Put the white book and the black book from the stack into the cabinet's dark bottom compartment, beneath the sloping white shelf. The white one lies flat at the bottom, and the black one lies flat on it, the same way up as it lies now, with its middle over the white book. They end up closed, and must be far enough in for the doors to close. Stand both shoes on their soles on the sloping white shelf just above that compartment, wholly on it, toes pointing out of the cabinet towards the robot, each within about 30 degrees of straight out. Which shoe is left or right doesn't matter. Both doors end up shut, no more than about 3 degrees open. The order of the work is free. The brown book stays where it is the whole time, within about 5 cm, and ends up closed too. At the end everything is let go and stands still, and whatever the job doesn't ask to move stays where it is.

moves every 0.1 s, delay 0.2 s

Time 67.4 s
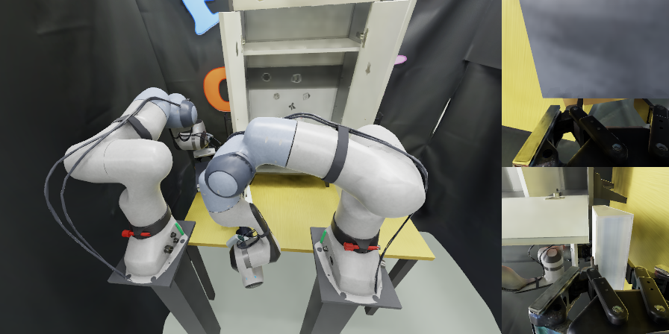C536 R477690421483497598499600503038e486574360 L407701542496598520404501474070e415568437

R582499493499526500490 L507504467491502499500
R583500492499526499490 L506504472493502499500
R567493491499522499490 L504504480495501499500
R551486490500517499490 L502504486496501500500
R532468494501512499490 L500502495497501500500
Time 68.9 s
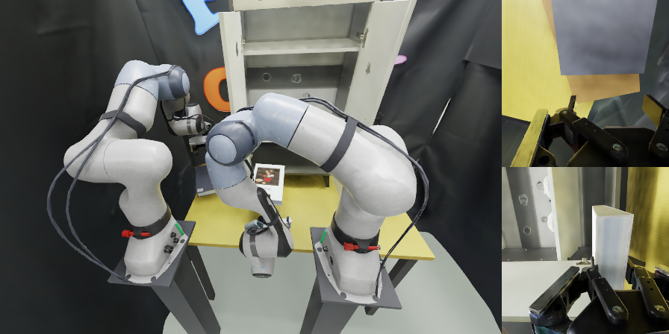C536 R509672423511493599499600507038e489560369 L410677530499599511403501476088e415539432

R506501496498505498490 L506423438503507500500
R502500500499503498490 L506423440504507500500
L506423443504507500500
R498500501 L506422445505507500500
R497500500 L506422446504507500500
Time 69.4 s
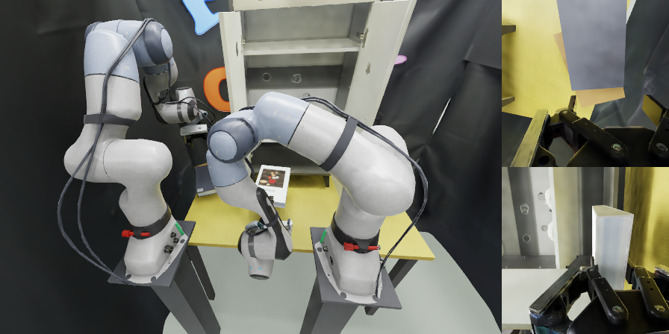C536 R513673421518495598501600505038e490560371 L414647506501599511401503483088e416507410

R498501500 L505421446504507500500
R498502500 L505420447504507501500
L505419448504507501500
L505418449504507501500
L506418450505507501500
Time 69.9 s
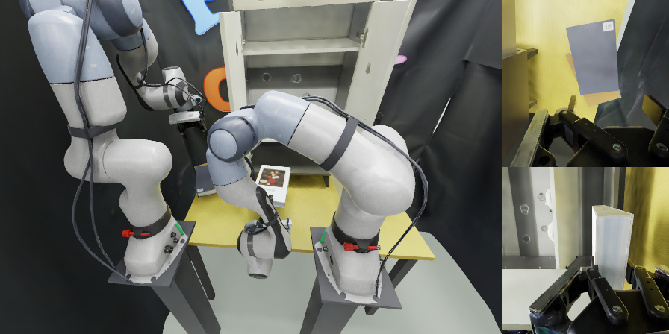C536 R513672421519495598501600505038e490559371 L418620485503599514401505490088e414490379

L506417451506507501500
L508419450506507502500
L510420449507507502500
L514423448507507503500
L517425448508506503500
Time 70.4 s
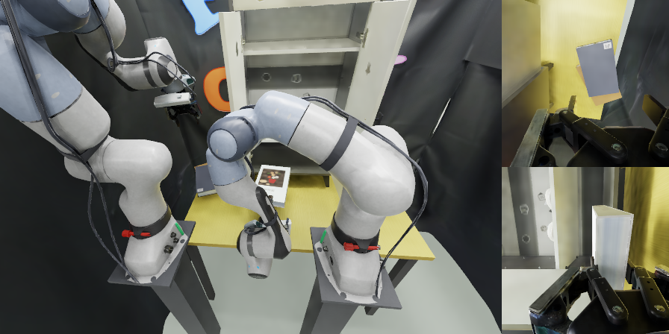C536 R512673421519495598501600505038e490559371 L422594464506599515400507497088e412487343

L521427446509505503500
L524428446509504502500
L526428444509503502500
L528428444510502501500
L531429444510502500500
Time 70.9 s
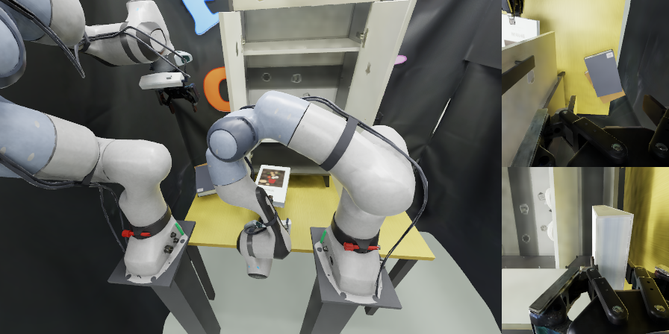C536 R512673421519495598501600505038e490559371 L430571441505598519400504506088e408500310

L534428445509502499500
L544433452507502499500
L554438460505501499500
L567451475501499500500
L577462486498498500500
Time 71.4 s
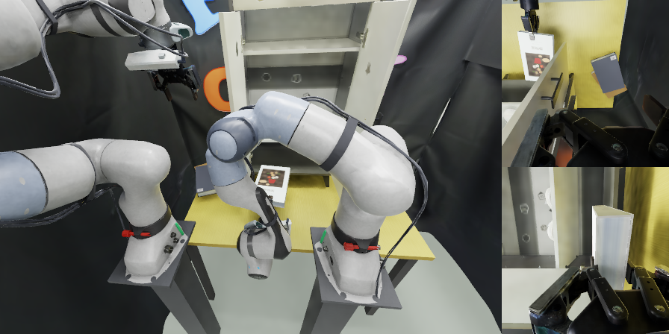C536 R512673421519495598502600505038e489559371 L441552419504597526401501510088e403517292

L569471497497498501500
L558476504496499500500
L540479508495500499500
L526479509496500498500
L518479509497500497500
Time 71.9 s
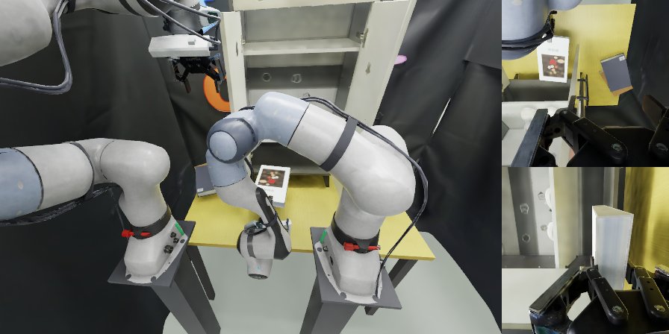C536 R512673421519495598502600505038e489560371 L462545411500596527400498509088e405516292

L515479507499499497500
L513479506499499497500
L512479505499499497500
L512481506
L510484506
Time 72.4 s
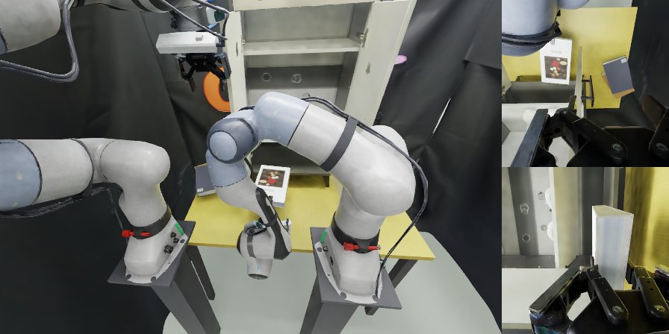C536 R512673421519495598502600505038e489560371 L464545412500597524400498509088e407512296

L507488505
L504493503
L501497500
hold
L498500498
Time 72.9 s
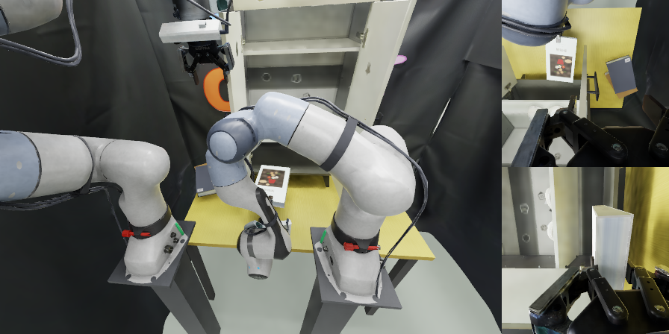C536 R512673421519495598502600505038e489560371 L467540414503597523400501508088e407508299

L498501498
L498501498
L498501498
L498501498
L498501498
L498501498
L498501498
L498501498
L498502499
L499503499
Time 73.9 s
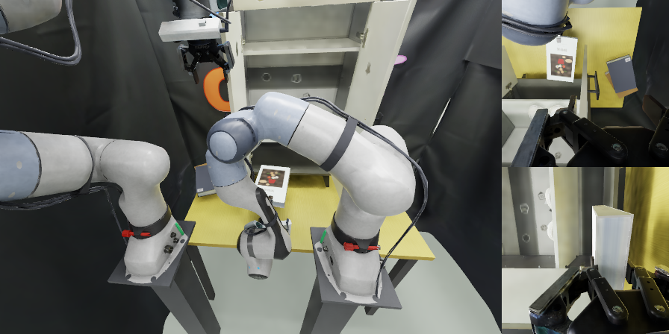C536 R512673421519495598502600505038e489560371 L467540413503597523400501508088e407508299

L499503500
L500502501
hold
hold
hold
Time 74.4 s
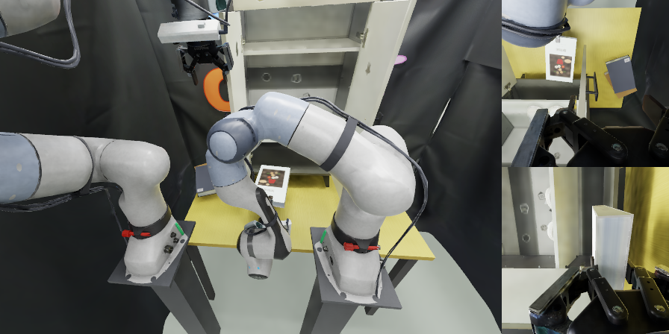C536 R512673421519495598502600505038e489560371 L467540413502597523400501508088e407509298

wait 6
R502499506
R504499512
R507500529
R510501544499499501490
R511504558498498502490
R512505566498497502490
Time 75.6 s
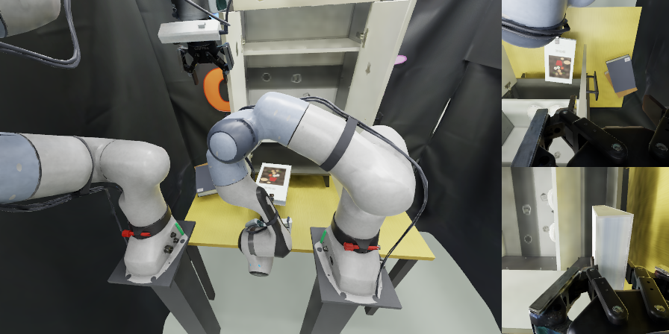C536 R514672425519492598503600507038e490560372 L467540413503597524400501508088e407509298

R513505569497497502490
R513505569497497502490
R511506567497496502490
R509506565497495502490
R507507563497493501490
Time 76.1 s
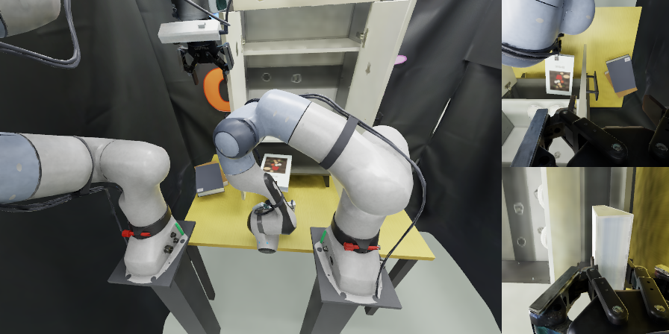C536 R519672446517491598502600509038e493559379 L467540413503597524400501508088e407509298

R506508563497492501490
R506510560497492501490
R506513557497492501490
R504517544497493501490
R502521532498494500490
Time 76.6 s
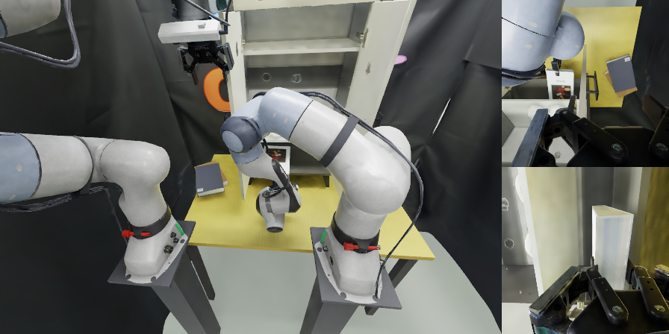C536 R523671471510492599501600508038e498559387 L467540413503597524400501508088e407509298

R499524520498495500490
R497526513498496500490
R496524510498496500490
R496521509498496500490
R497517509498496500490
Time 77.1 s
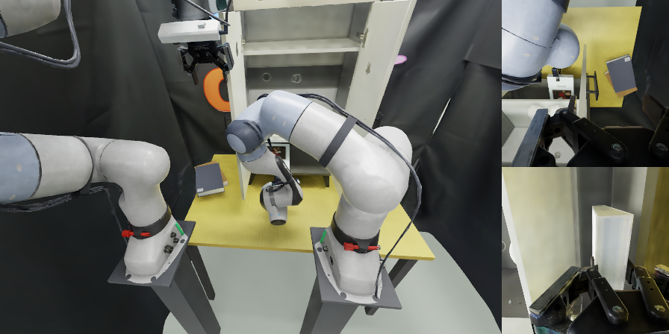C536 R525673480508492599500600508038e500562391 L467540413503597524400501509088e407509298

R498513508497497500490
R499511508497497500490
R499511507497497500490
R499510507498497500490
R500509507
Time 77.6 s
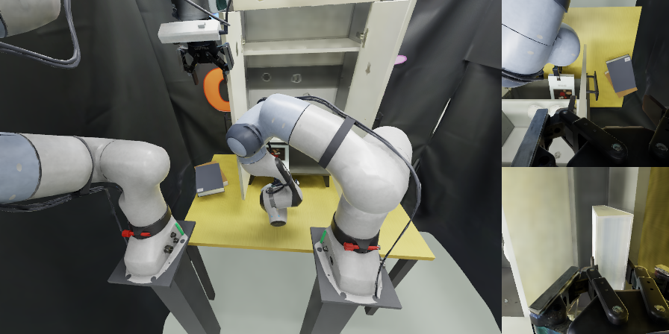C536 R524676481507492599500600508038e500565391 L467540413503597524400501509088e407509298

R501507505
R501505502
R499503500
R498501499
R497499499
